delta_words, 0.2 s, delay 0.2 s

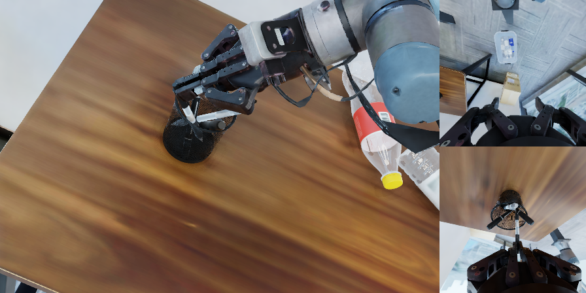R 146 555 471, -68 73 -7, 10 0 -100, 8. L -454 438 197, 0 88 48, -100 1 -3, 88. Camera 706, 27 79 55, 95 -32 0

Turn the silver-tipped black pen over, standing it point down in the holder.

R right 14 down 25 away 1 tipaway 0 open 24
